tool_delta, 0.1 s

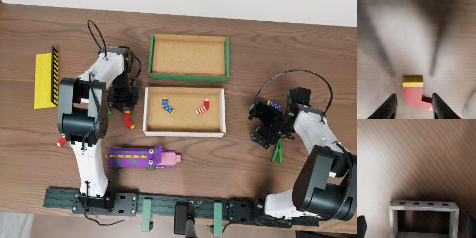R 299 890 250, -25 96 14, 66 6 75, 87. L -177 897 326, -1 95 -32, 100 -1 -5, 32. Camera 925, 1 95 31, 100 -1 0

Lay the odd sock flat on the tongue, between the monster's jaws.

R514509482493475502501 L497499517501496500501
